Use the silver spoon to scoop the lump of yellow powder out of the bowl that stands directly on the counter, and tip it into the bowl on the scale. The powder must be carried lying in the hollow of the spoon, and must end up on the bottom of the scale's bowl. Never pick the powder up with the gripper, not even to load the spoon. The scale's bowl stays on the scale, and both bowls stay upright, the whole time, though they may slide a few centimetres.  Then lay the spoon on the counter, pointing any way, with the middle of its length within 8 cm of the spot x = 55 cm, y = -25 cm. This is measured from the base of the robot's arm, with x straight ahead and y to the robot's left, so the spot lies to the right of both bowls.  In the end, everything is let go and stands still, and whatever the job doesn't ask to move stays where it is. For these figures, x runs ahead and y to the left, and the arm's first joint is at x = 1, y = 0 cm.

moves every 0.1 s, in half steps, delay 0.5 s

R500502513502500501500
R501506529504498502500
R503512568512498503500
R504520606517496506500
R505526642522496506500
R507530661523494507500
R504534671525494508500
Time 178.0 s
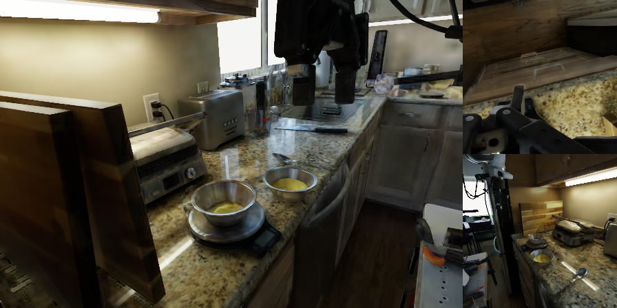C523 R527520320499598479427485433088e640444291

R504534673525494508500
R504534662524494505500
R505530651522494504500
R504526626520494505500
R503522606516494503500
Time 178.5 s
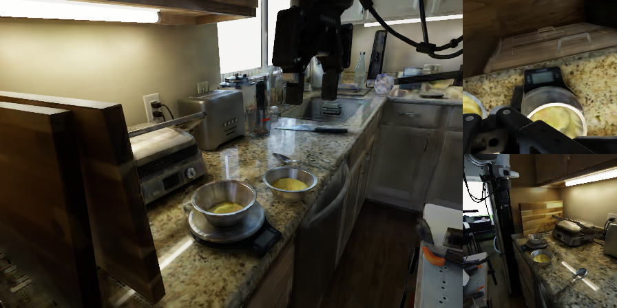C523 R528524340495599491429490431088e638443291

R501516576513494502500
R500510555509496500500
R500506538506496501500
R500502527
R500500522
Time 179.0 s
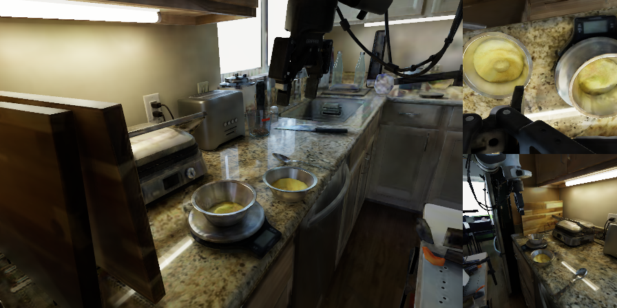C523 R529529366491599505430497429088e631440293

R501500521
R502500519
R502500519
R503500517
R501500512
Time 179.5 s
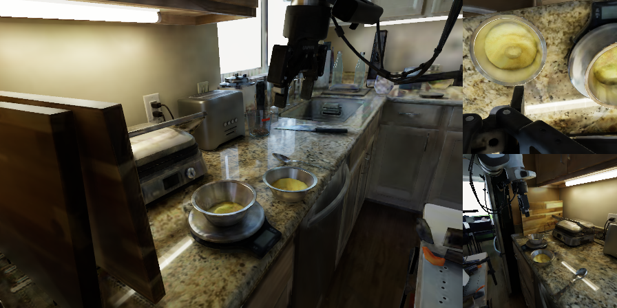C523 R529531372490599508431499428088e628439294

R499500506
hold
hold
hold
hold
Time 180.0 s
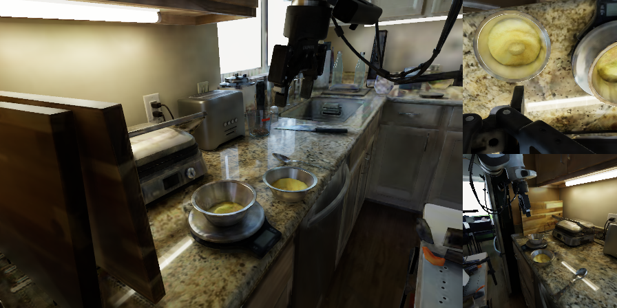C523 R529530374490599509431500427088e628439295

R507506512
R516514526500498500500
R537534558502494501491
R555552584503490504491
R572570604503488504485
R581580612503486504492
R582582615503486504486
R581582617503486504493
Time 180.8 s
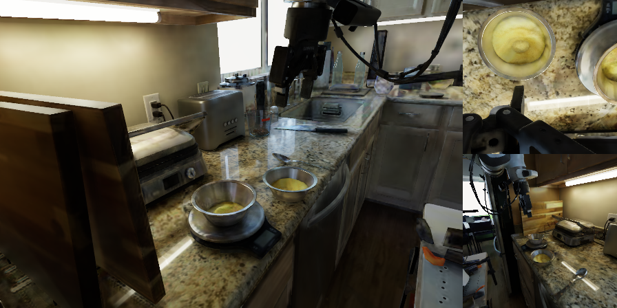C523 R531531377489599510432500426088e627438296

R579582618503486504487
R576582619503484504493
R575580620502484505485
R569578624502486505490
R559578622502486505485
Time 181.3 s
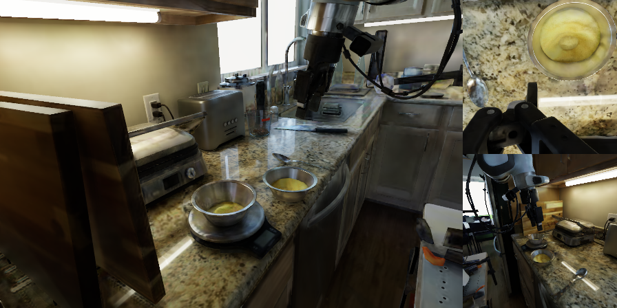C523 R544542398486598511438500422066e623436303

R552580618502486505493
R531592597501488503491
R516602577502490501500
R492614549
R479620530
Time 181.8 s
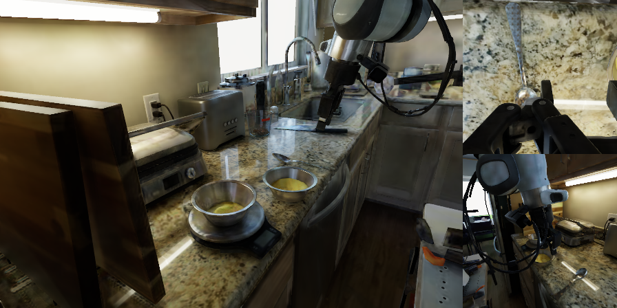C523 R562557421482598512446501416049e614435319

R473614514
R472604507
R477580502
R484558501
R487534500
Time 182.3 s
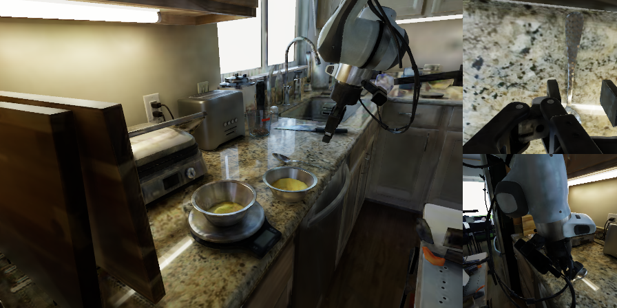C523 R570571435478597512451500413039e599437336

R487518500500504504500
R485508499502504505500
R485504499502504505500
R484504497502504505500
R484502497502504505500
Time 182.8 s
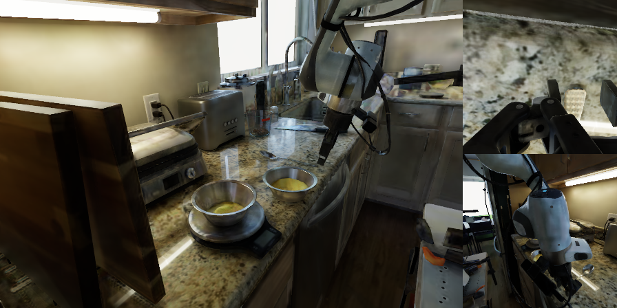C523 R568591435481598511453501412039e583445347

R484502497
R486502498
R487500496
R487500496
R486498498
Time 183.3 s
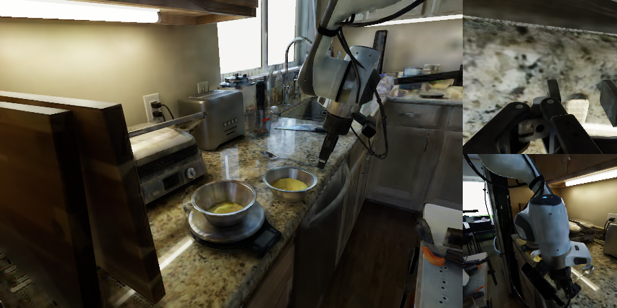C523 R568593435481598511452501412039e582447349

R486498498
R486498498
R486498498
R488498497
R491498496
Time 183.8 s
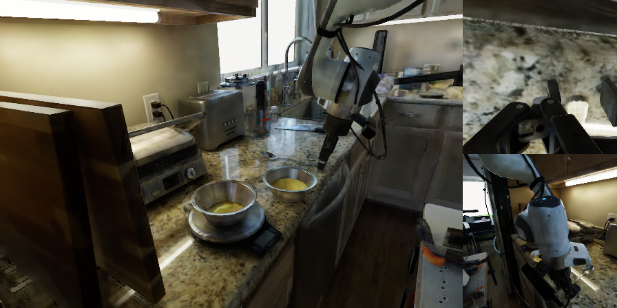C523 R568594435481597511452501412039e582447350

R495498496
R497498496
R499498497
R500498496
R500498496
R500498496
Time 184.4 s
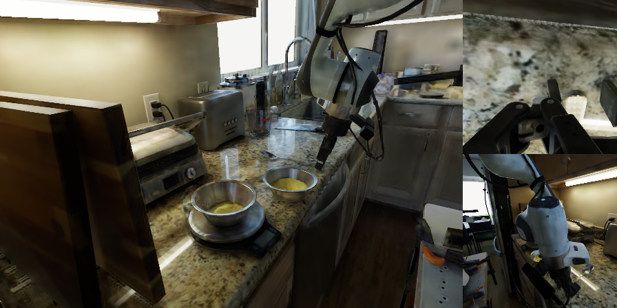C523 R567594435479597512451501413039e582447350

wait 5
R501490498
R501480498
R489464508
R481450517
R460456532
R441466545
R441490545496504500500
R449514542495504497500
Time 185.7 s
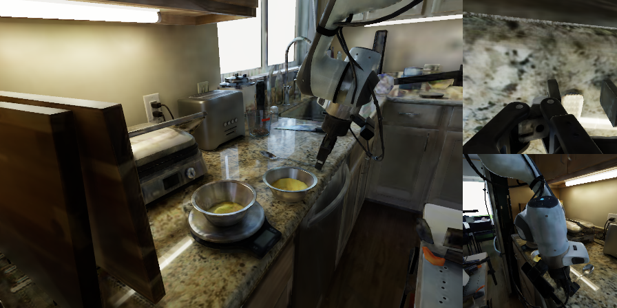C523 R566593435479597513451501413039e582447349

R470534530495504496500
R483544521496504494500
R489542514496504494500
R491536514497506496500
R494526517
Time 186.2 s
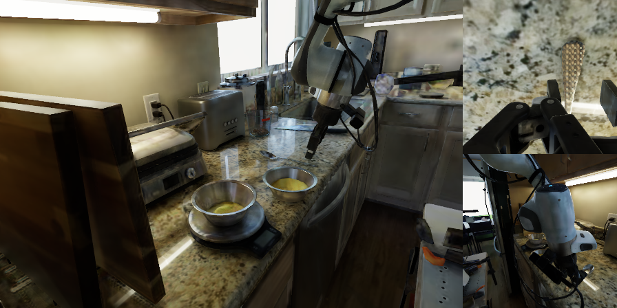C523 R559586440476596514452501412039e583445347

R496520518
R495516520
R497514521
R498514519
R498514519
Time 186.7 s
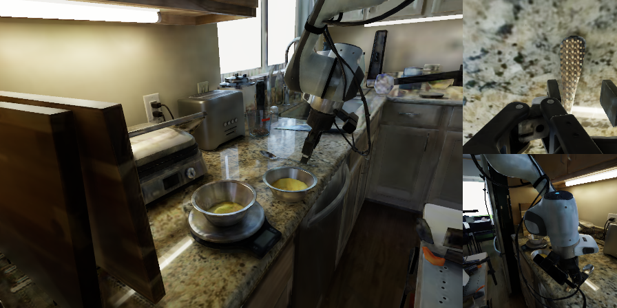C523 R556590440478597512452500412039e580448350

R499514520
R499514520
R499512520
R499512521
R499512521
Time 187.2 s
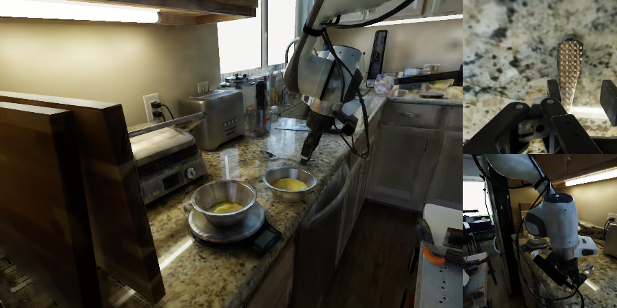C523 R556592439478597511451499413039e579449351

R498510519
R498508513
R499506506
hold
hold
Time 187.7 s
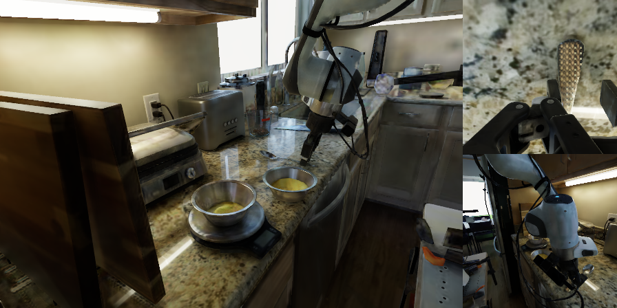C523 R556592440478597511450499413039e578449351

hold
hold
hold
hold
hold
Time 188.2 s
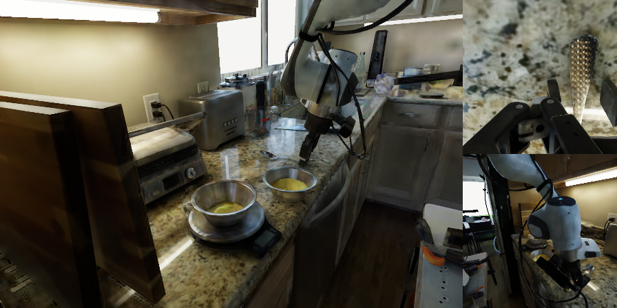C523 R555594442479597512450500413039e577451352

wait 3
R501500498
R501502498
R501502498500500500461
R501502498500500500461
R502502496500500500464
R504504497498498499474
R504504497499498497483
R505504498499498497486
R505504498499498497486
R505504498499498497486
